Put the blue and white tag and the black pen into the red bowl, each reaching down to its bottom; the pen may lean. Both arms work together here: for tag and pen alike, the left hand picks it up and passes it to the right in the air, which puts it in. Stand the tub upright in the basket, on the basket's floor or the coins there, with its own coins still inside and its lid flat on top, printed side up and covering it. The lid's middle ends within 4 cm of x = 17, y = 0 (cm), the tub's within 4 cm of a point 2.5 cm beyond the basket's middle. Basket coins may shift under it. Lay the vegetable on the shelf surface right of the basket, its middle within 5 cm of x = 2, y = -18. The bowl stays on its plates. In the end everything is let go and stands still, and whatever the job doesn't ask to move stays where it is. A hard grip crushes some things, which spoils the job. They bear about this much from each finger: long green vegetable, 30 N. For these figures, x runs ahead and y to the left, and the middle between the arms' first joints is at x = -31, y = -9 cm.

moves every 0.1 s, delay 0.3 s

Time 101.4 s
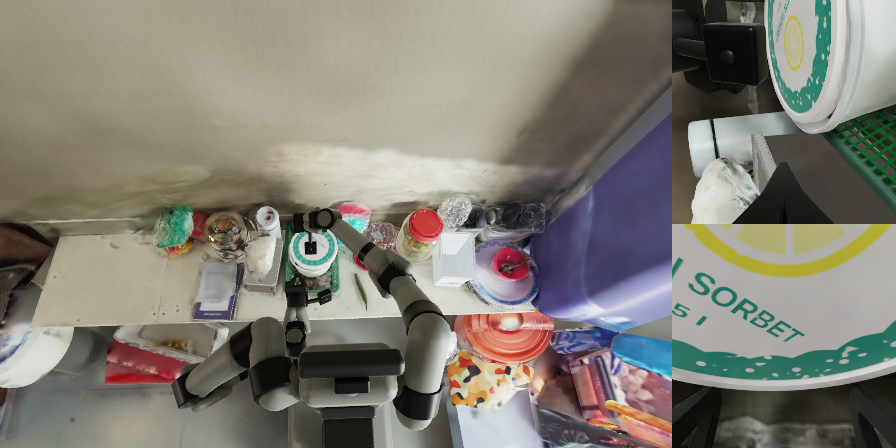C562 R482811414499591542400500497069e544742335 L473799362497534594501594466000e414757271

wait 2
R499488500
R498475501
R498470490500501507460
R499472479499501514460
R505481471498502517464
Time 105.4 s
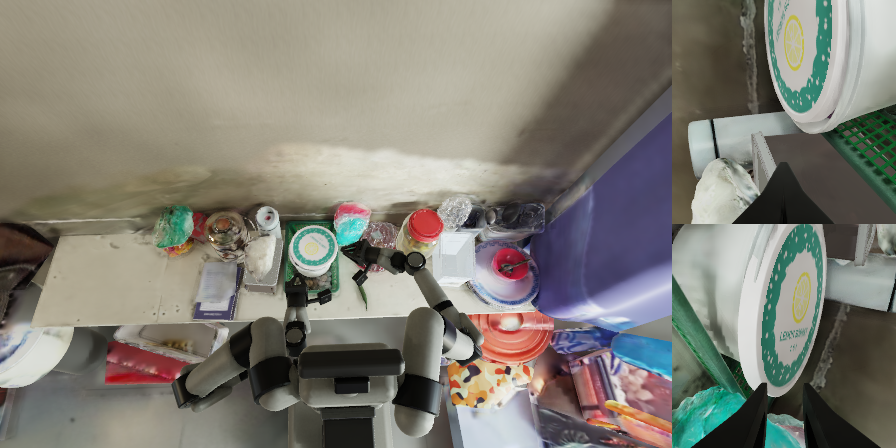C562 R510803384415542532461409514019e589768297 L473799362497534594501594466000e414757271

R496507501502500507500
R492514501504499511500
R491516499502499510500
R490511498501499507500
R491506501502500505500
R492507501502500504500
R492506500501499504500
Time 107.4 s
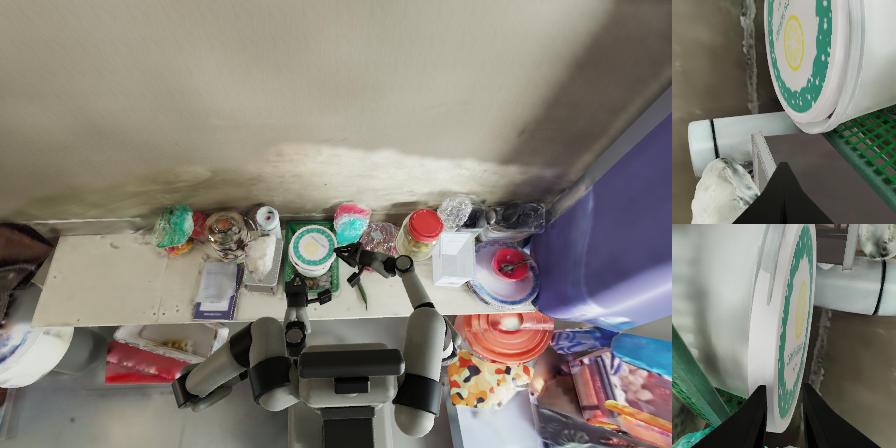C562 R503809386409524533477403507019e577774299 L473799362497534594501594466000e414757271

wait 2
R499501500
R499503501
R499502501500500500481
R500501501500500500481
R500498501501500500493
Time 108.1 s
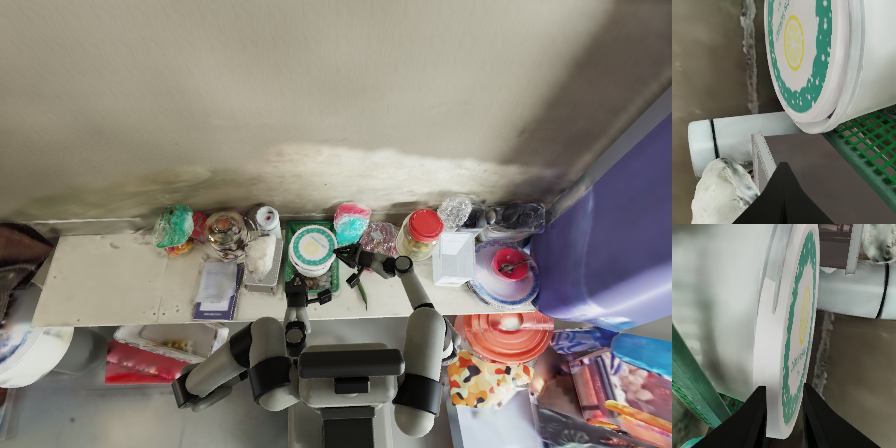C562 R503811385409525533477403508019e577775299 L473799362497534594501594466000e414757271

R501498501
hold
hold
hold
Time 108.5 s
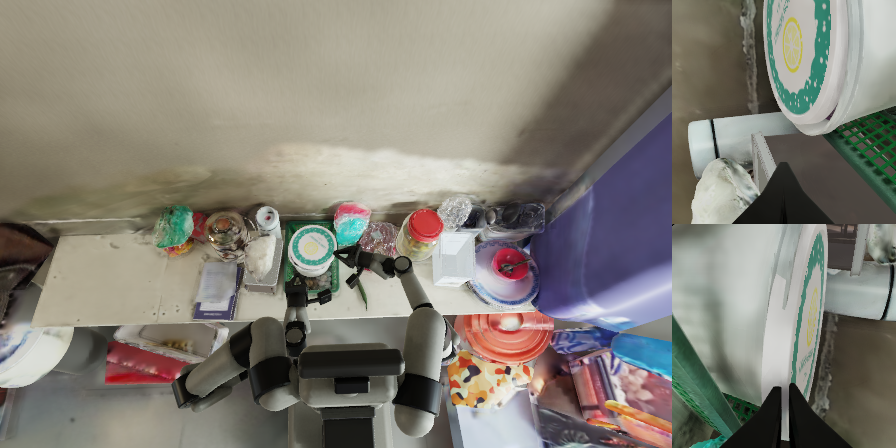C562 R502811385409525532477403508004e576775299 L473799362497534594501594466000e414757271

hold
hold
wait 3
R500496501
R500492500
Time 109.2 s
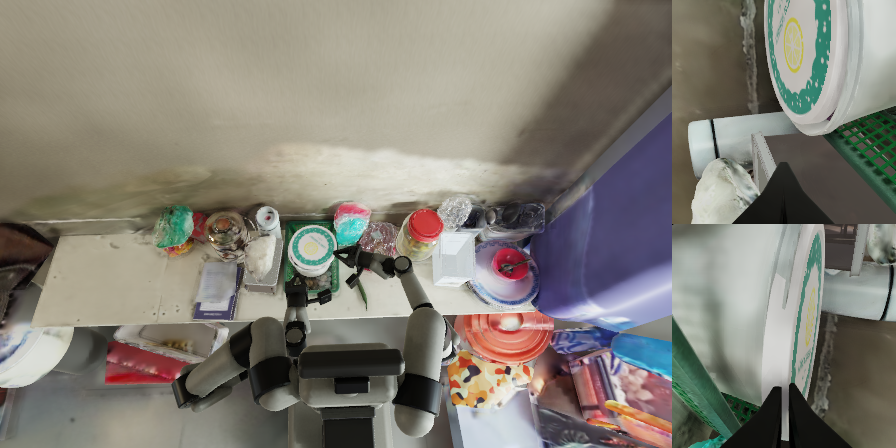C562 R502811385409525532476403508004e576775299 L473799362497534594501594466000e414757271

R501489500500500501497
R501487500500501502497
R502486500501501503498
R502484501501501505498e496505494
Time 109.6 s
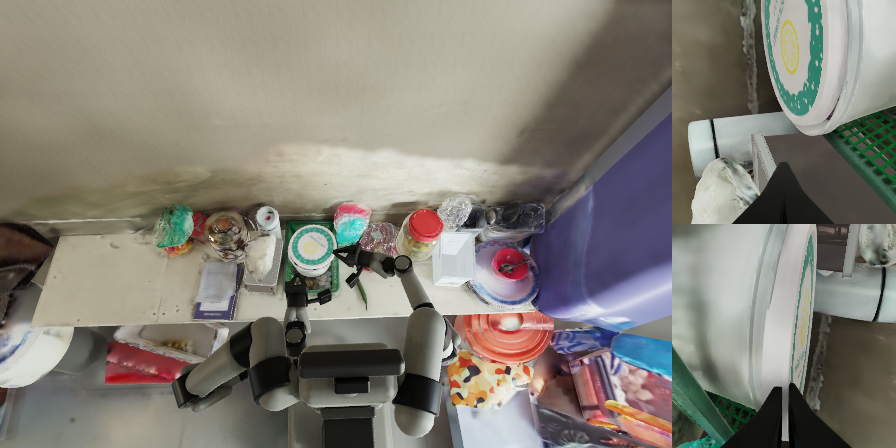C562 R502807385408523532478403506003e577775298 L473799362497534594501594466000e414757271

R503484501501501506498e494506495
R499482499501500506498
R497489498500499504498
R499496499
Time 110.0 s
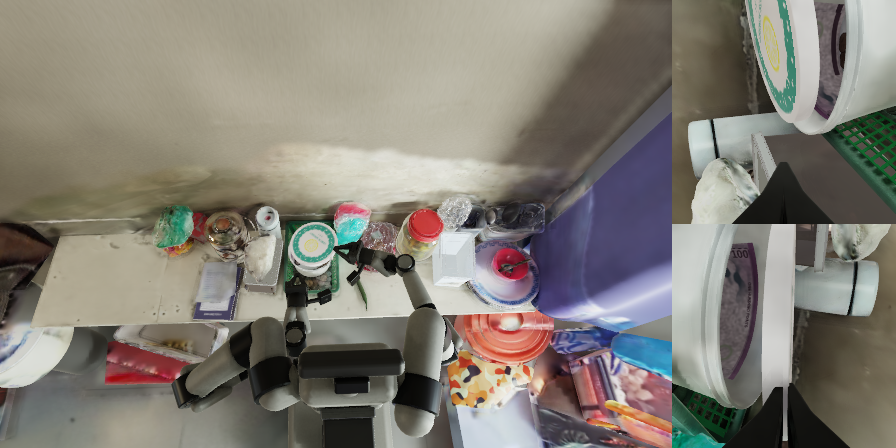C562 R503801386408518534483402504002e577775297 L473799362497534594501594466000e414757271

hold
hold
hold
hold
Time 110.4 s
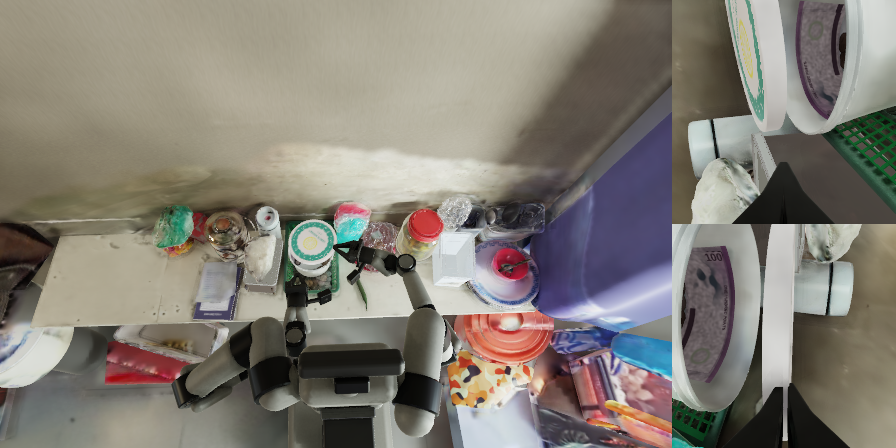C562 R502798385407514533486401504002e577776296 L473799362497534594501594466000e414757271

hold
hold
hold
R498504495
R496506491
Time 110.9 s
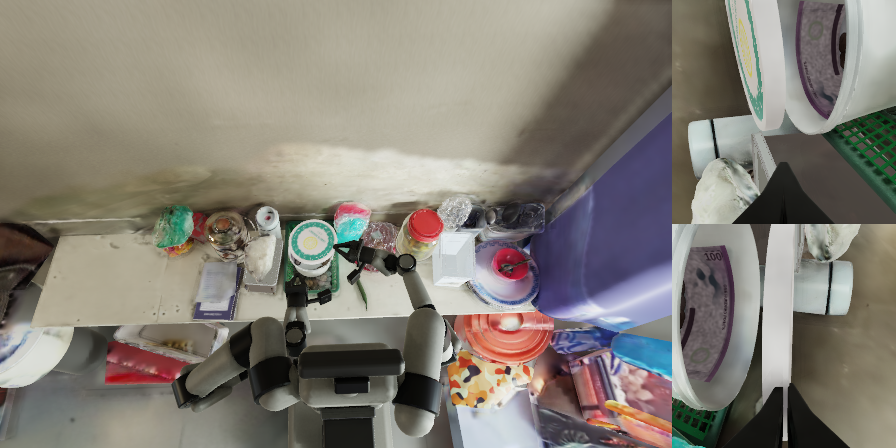C562 R502798386407514533486401504002e577776296 L473799362497534594501594466000e414757271

R497505492
R498505495
R498505496
R498507495e493506493
R498507497e491506494
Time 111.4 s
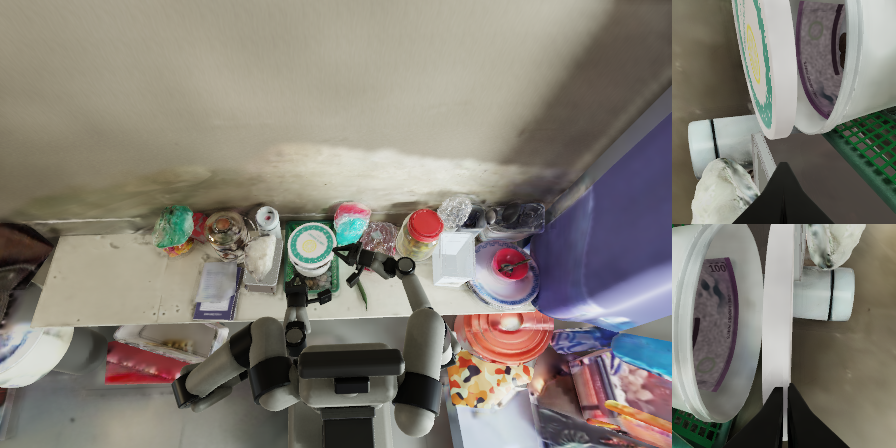C562 R501800383407514533487401505002e576777294 L473799362497534594501594466000e414757271

R498506499
R498505500
R500505500
hold
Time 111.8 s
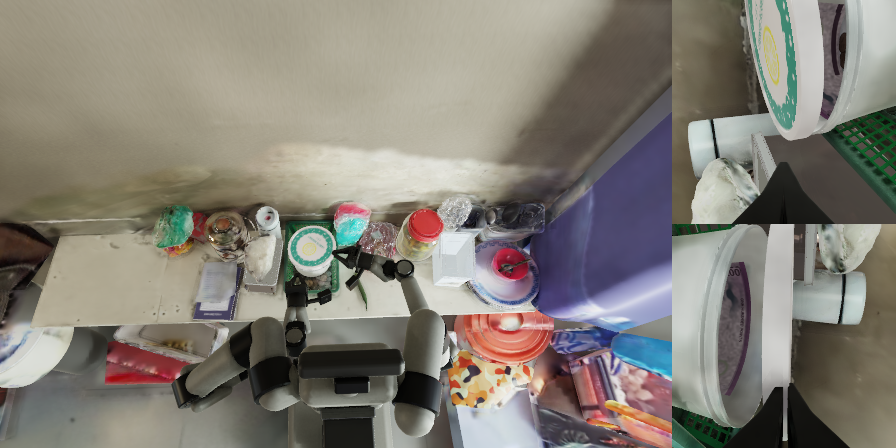C562 R501802382407515533486401505002e574779293 L473799362497534594501594466000e414757271

hold
hold
hold
R500503500
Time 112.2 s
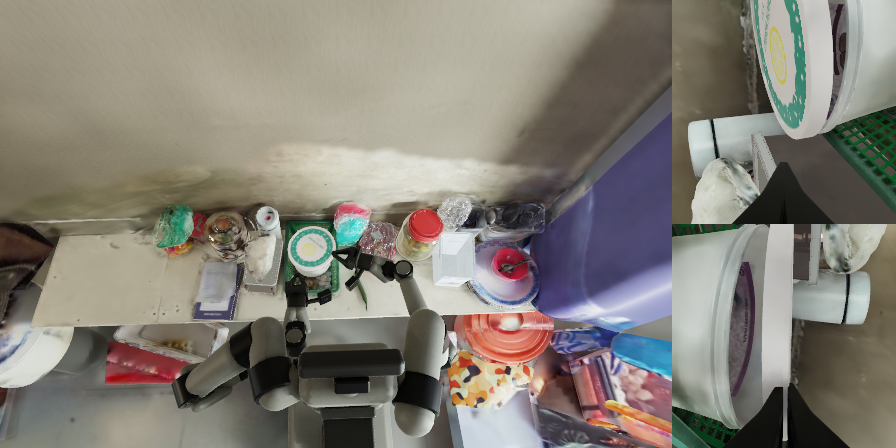C562 R501804382407515533486401505002e574779293 L473799362497534594501594466000e414757271

R500507500500500499498
R500510499
R499508499
R498507499500500499498
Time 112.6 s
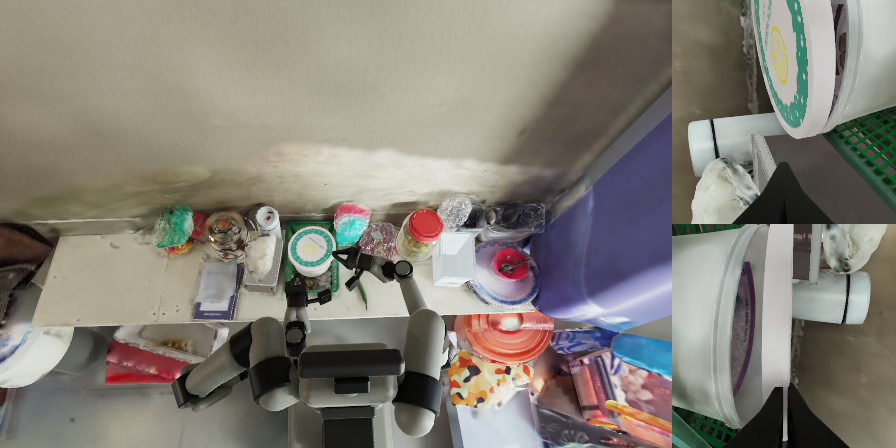C562 R501806382407515534486401505002e573779293 L473799362497534594501594466000e414757271

R499508500e492504498
R499510499e490505498
R500509500499501498498
R501509497
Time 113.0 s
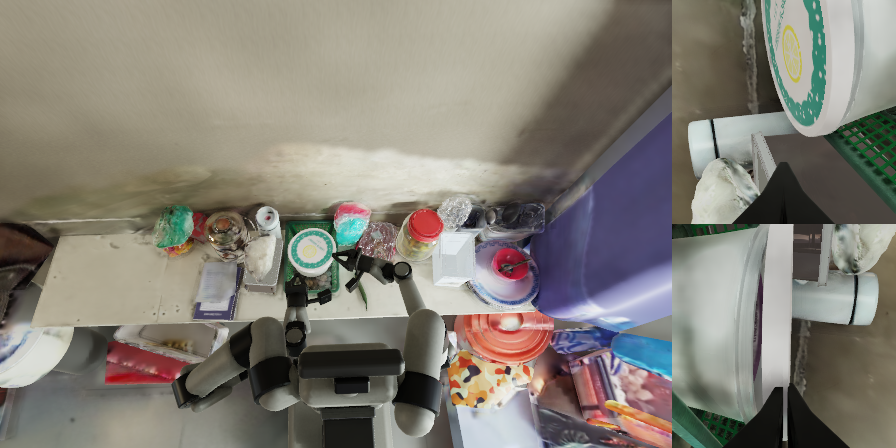C562 R501807382407515533486401504002e572779293 L473799362497534594501594466000e414757271

R502508498
R502507499
R502506499
R502506499
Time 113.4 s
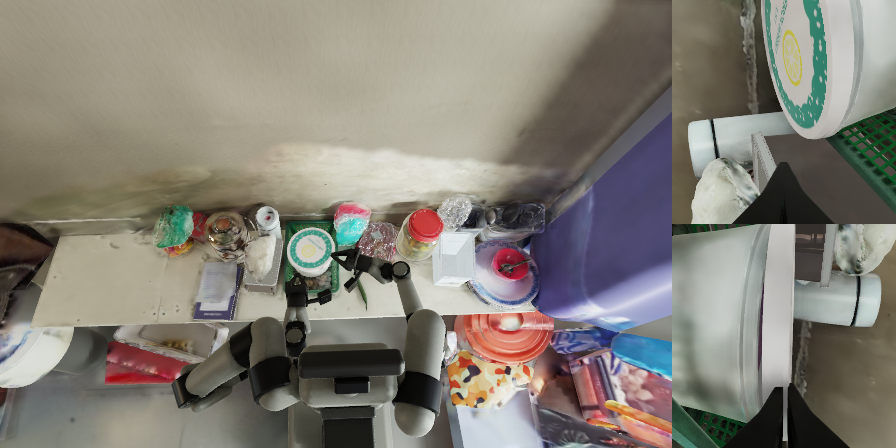C562 R500807382407514534486401504002e570780293 L473799362497534594501594466000e414757271

R502506499
R502506499
R501504499
R501504499
R501503499
R501503499
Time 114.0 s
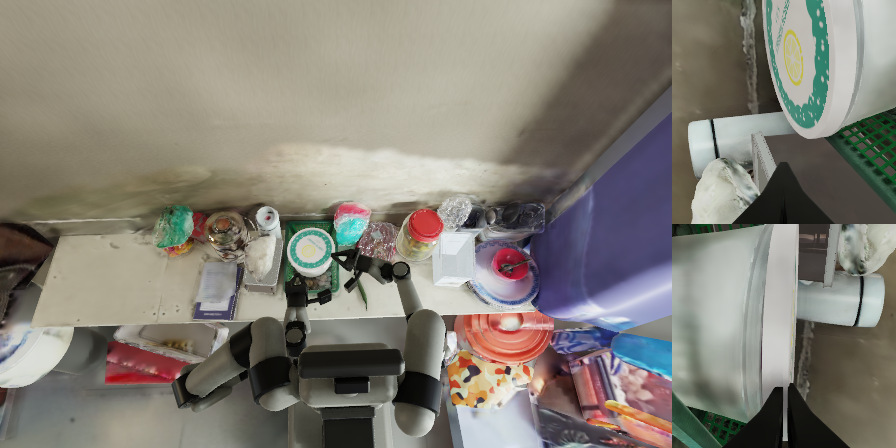C562 R500808382407516534485401505002e570780293 L473799362497534594501594466000e414757271

R501503499
R501502499
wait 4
R501501500
R502501500
R501501500500500500514
R501500500500500501513
R500498500500500501511
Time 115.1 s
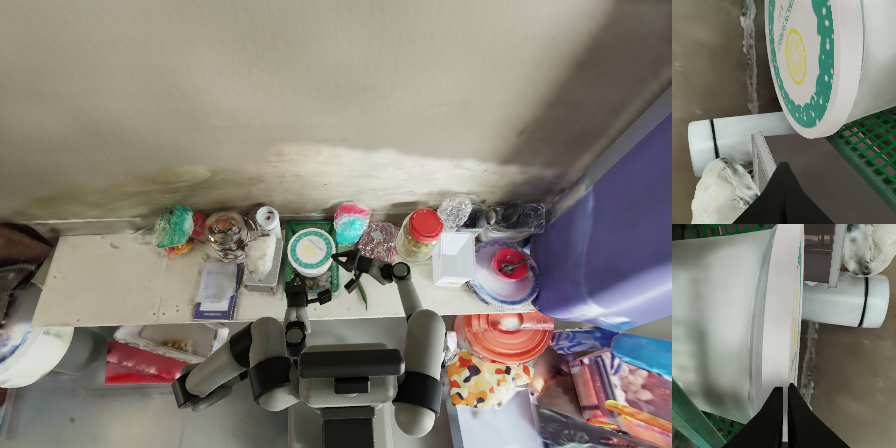C562 R501809382407517534484401505002e570780293 L473799362497534594501594466000e414757271

R498491502501500503500
R497490503502500503500
R498491503502500503500
R498493502
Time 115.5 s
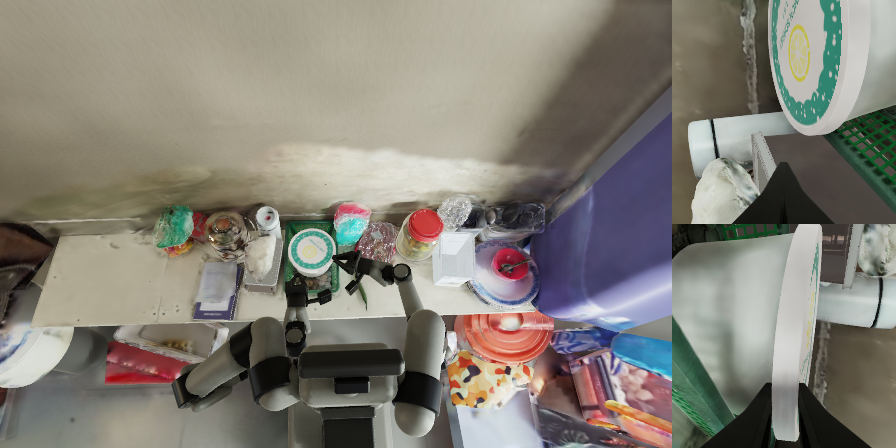C562 R502812381408520533482402506014e571780292 L473799362497534594501594466000e414757271

R498495501
R498497501
R499498501
hold
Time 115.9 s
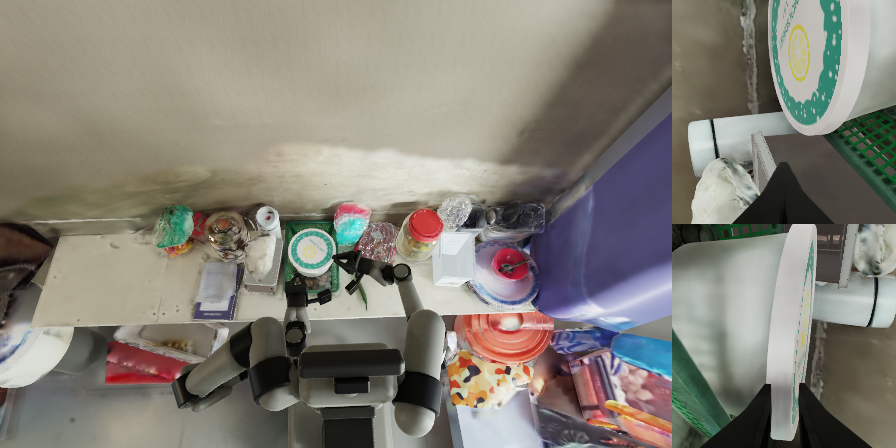C562 R502811381407518534483402506014e571780292 L473799362497534594501594466000e414757271

hold
hold
R505500497
R510500494
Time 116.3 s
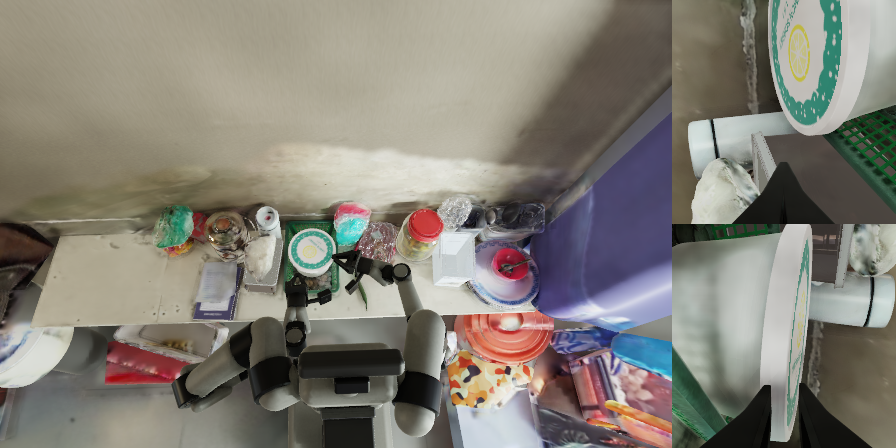C562 R501811381407517534484401505014e571780291 L473799362497534594501594466000e414757271

R515489491498500496500
R517481488496500492500
R515475486496500489500
R515476486495501488500e520496479
R510489490496501492500e511498486
R505501495498501497500
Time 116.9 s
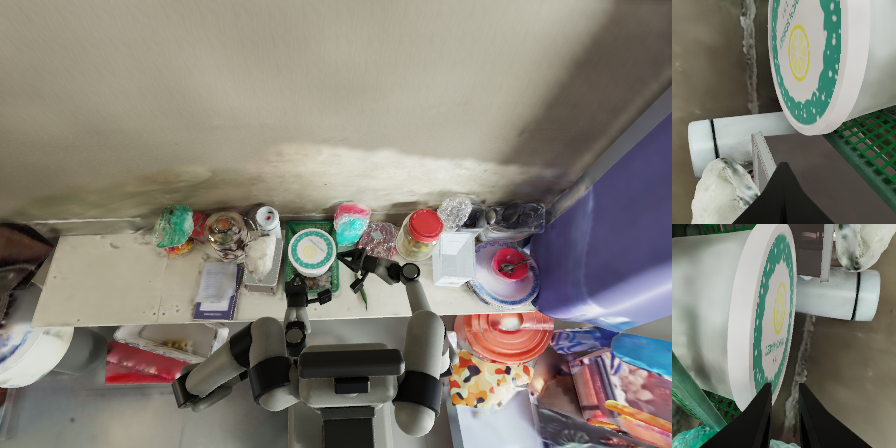C562 R507801378409524534477403507014e576780287 L473799362497534594501594466000e414757271

R502508498
R502506499
R502505499
R502505499
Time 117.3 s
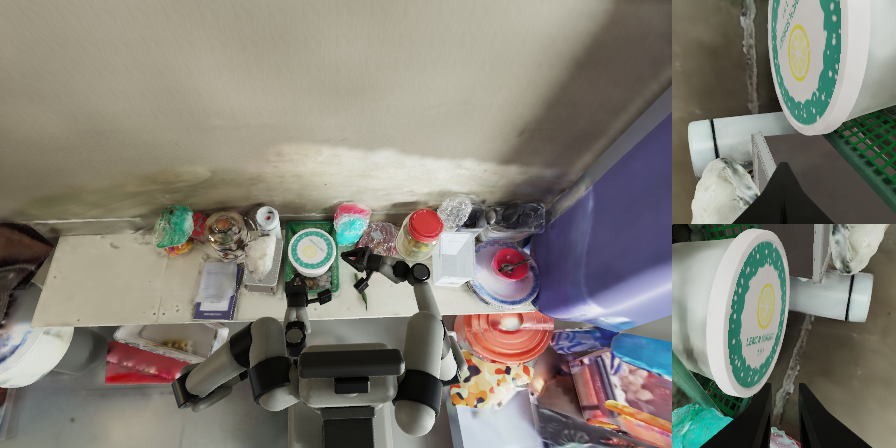C562 R509797376411530534472405510014e579779284 L473799362497534594501594466000e414757271

R501504500
R501503500
hold
hold
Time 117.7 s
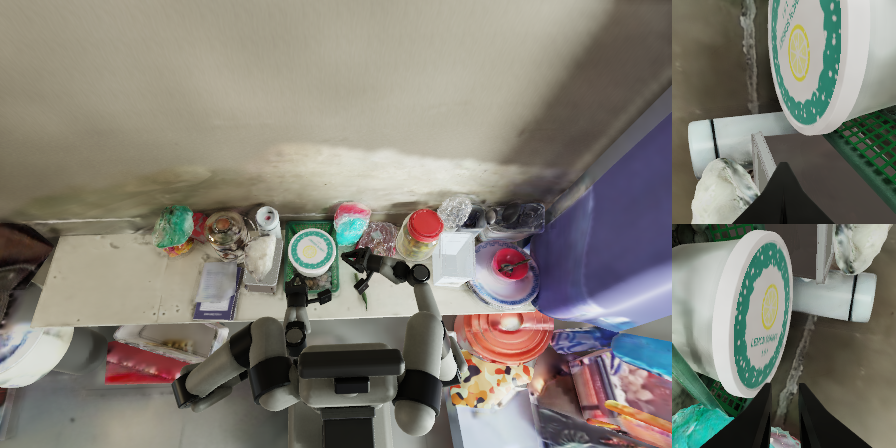C562 R509798376411531534471405510014e580779283 L473799362497534594501594466000e414757271

hold
L500500500500500500520
L500500500500500500520
L500500500500500500516
hold
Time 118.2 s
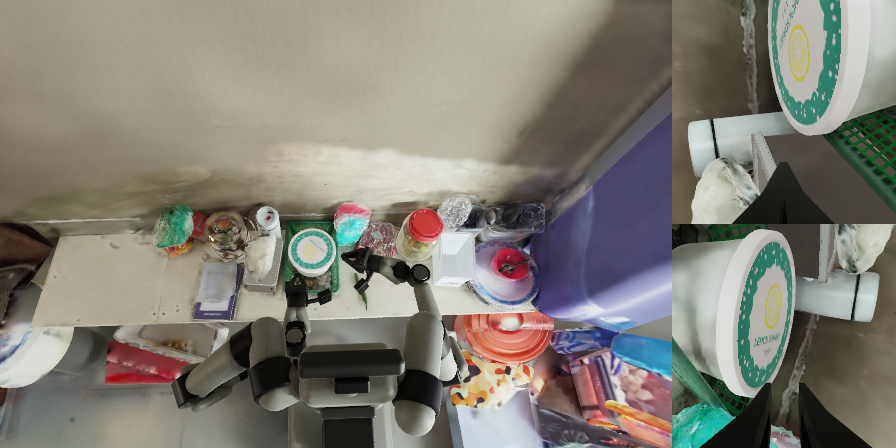C562 R509798376411531534471405510014e580779283 L473799362497534594501594466003e414757271

hold
hold
hold
hold
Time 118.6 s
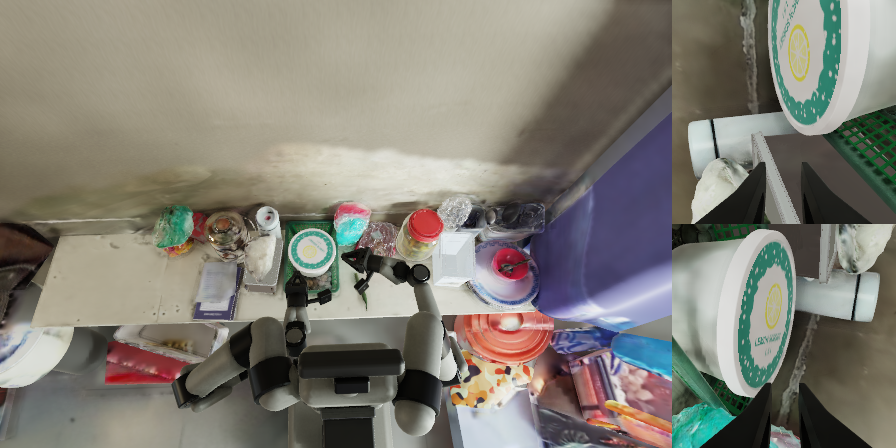C562 R509798376411531534471405510014e580779283 L473799362497534594501594466018e414757271

hold
hold
hold
hold
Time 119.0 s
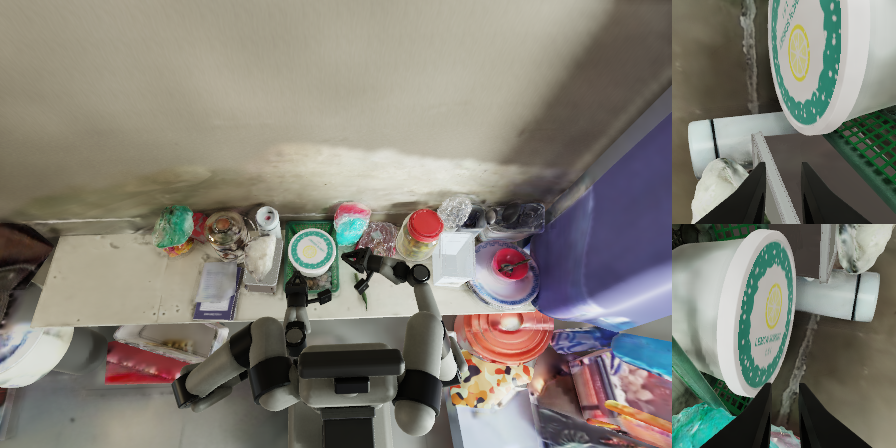C562 R509798376411531534471405510014e580779283 L473799362497534594501594466018e414757271

hold
hold
hold
hold
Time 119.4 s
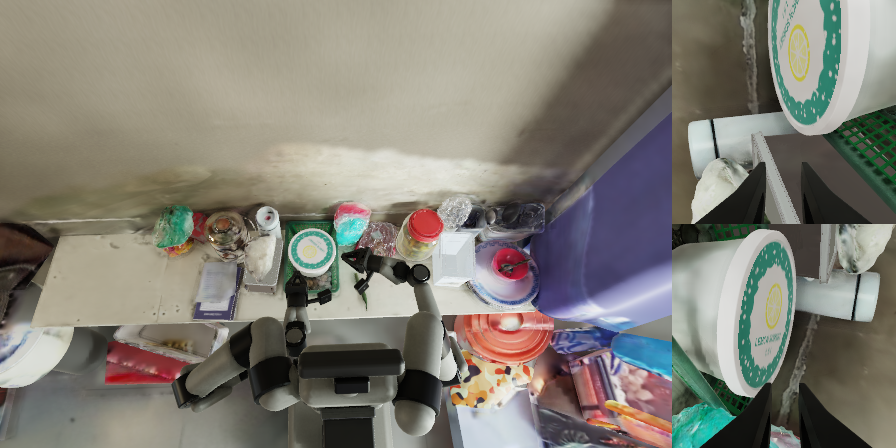C562 R509798376411531534471405510014e580779283 L473799362497534594501594466018e414757271

hold
hold
hold
hold
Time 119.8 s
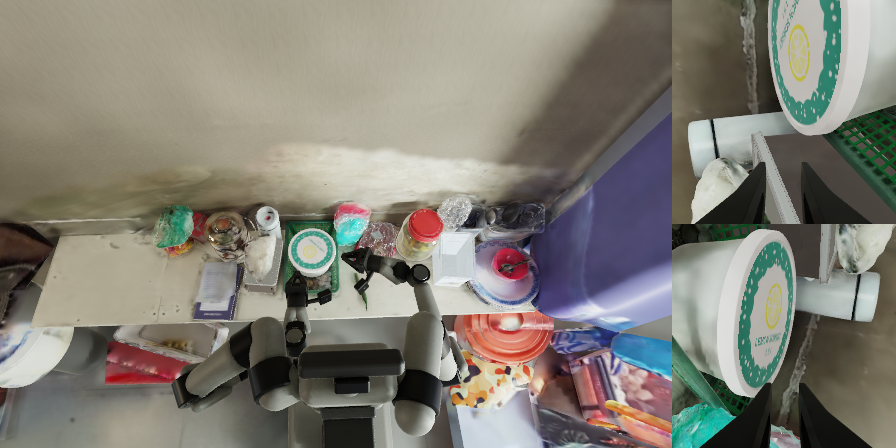C562 R510798376411531534471405510014e580779283 L473799362497534594501594466018e414757271

done
